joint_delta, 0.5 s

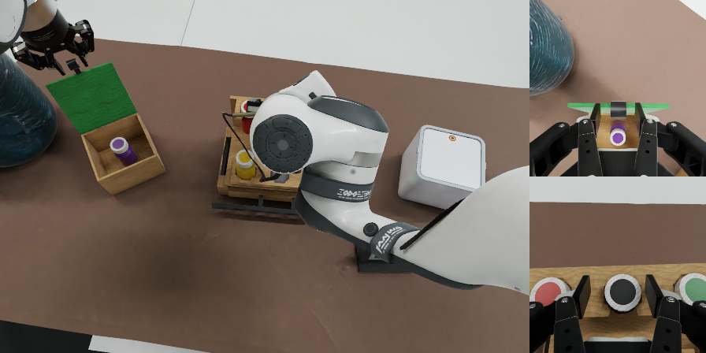R joints 16 20 25 -103 -65 143 86, 622 31 195, 70 2 -71, 1 -100 -2, 59. L joints -8 2 7 -109 9 124 -38, 625 468 244, 21 16 -97, 59 -81 0, 45. Camera 181 24 777, 42 4 -91, 13 -99 1

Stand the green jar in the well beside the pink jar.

R437355497348559572453501 L500500500500500500500499
